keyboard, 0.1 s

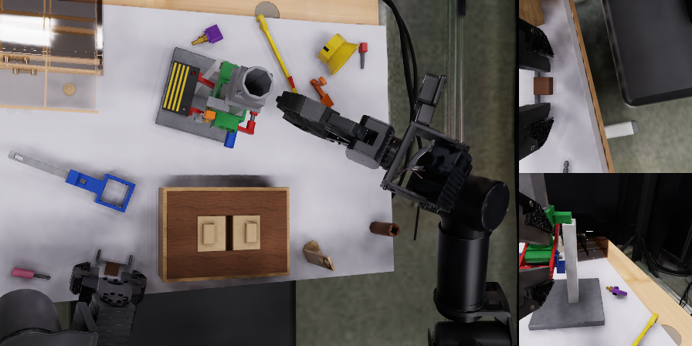R 259 680 130, -77 46 44, 46 88 -12, 27. L 9 839 -135, 3 99 14, -98 0 21, 37. Camera 876, 30 95 4, 95 -30 0

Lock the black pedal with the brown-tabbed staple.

R> x1
